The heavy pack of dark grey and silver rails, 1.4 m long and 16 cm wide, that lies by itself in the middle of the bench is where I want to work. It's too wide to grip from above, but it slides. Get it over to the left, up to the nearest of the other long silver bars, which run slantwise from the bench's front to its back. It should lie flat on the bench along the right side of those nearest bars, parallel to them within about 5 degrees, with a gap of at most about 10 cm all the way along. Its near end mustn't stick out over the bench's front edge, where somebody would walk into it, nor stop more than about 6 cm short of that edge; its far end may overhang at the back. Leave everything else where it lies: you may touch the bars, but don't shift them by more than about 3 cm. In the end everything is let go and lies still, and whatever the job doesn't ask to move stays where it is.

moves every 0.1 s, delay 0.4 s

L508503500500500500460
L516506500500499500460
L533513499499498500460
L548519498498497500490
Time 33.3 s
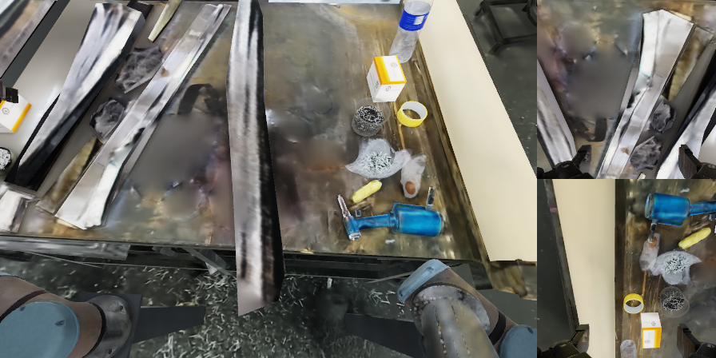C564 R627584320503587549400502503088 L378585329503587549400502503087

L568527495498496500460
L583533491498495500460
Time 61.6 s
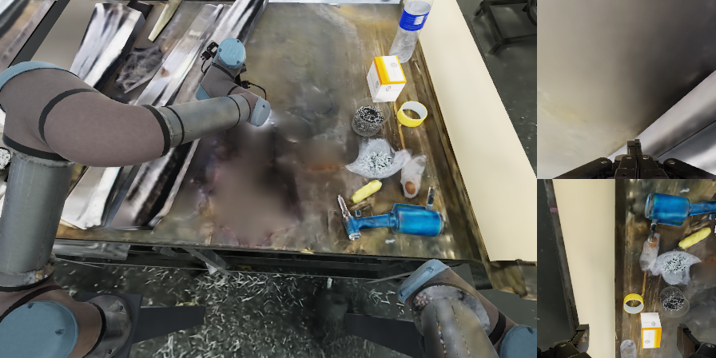C564 R627584320503587549400502503088 L456677447481578560404499471008

L468423421493515499540
L465434419493514499540
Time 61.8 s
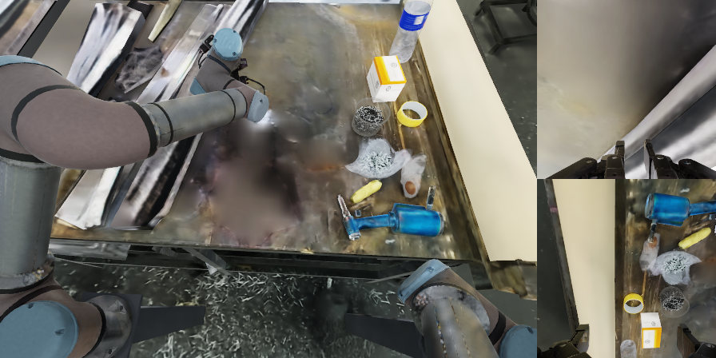C564 R627584320503587549400502503088 L457670443484579559403499475030

L463442420493513499532
L466454428494511499518
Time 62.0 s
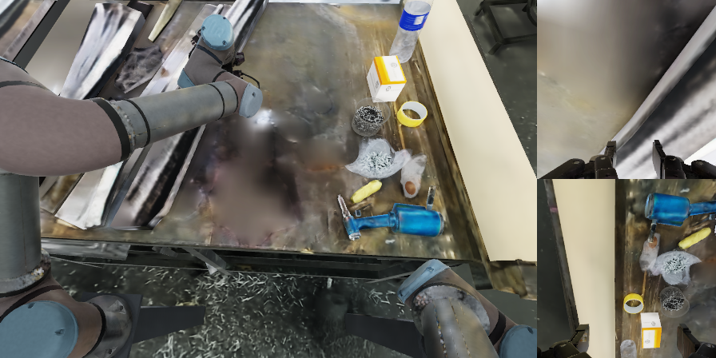C564 R627584320503587549400502503088 L455657434488581557402499482044

L469464436495510499508
L475474451496508499505
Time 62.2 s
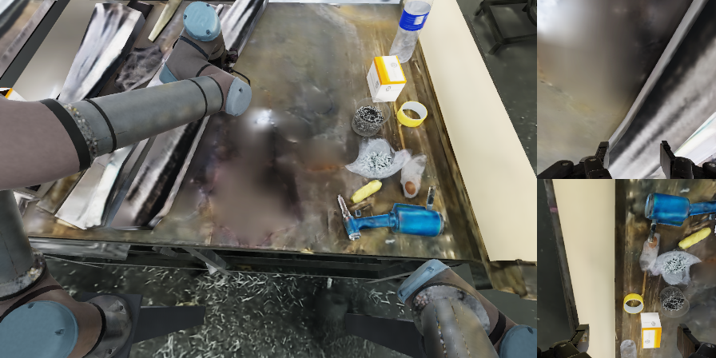C564 R627584320503587549400502503088 L452650427491582556401499486062

L481482463497506499500
L487488476498504499500
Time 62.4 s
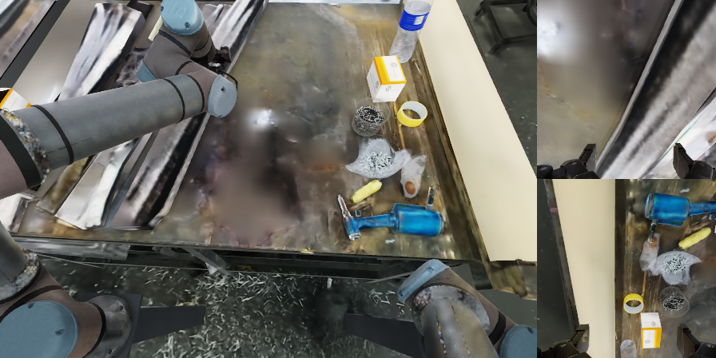C564 R627584320503587549400502503088 L447641415495584553400499493082

L492492486
L495495492
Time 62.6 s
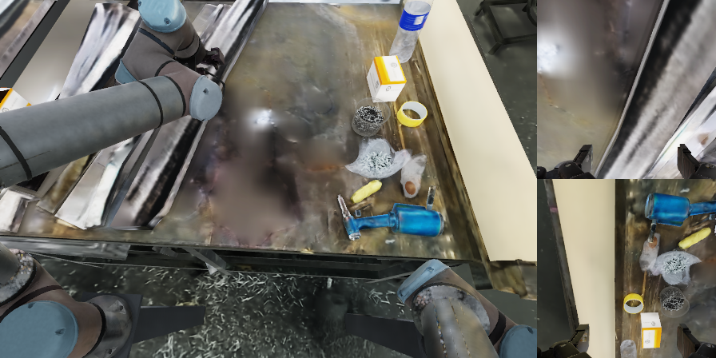C564 R627584320503587549400502503088 L444637407498585552400499498087

L497497496
L498498498
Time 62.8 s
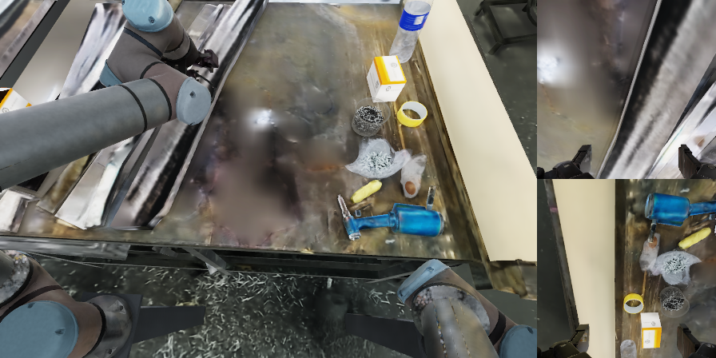C564 R627584320503587549400502503088 L442635403500586551400499500087

L498498499
L499498500
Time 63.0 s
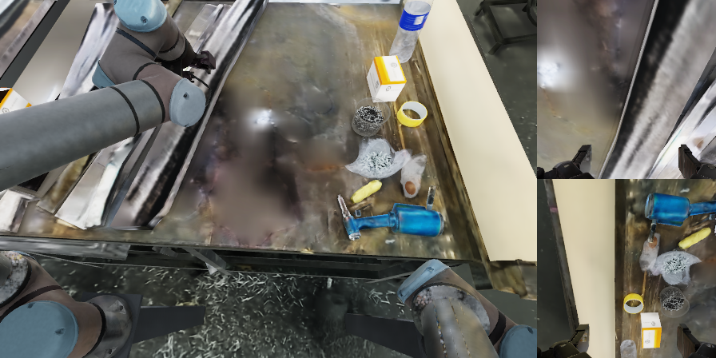C564 R627584320503587549400502503088 L441635402500586551400500501087

hold
hold
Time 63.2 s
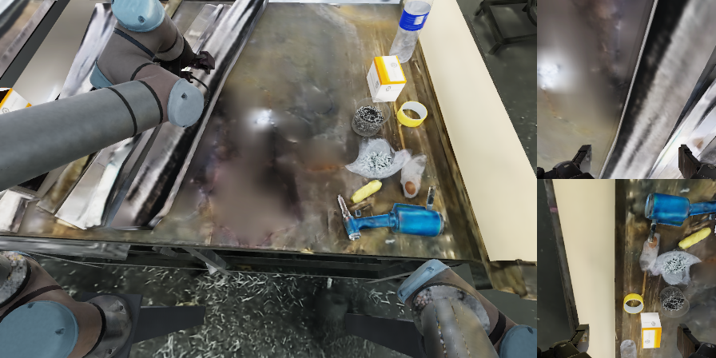C564 R627584320503587549400502503088 L441635401501586550400500501087

hold
hold
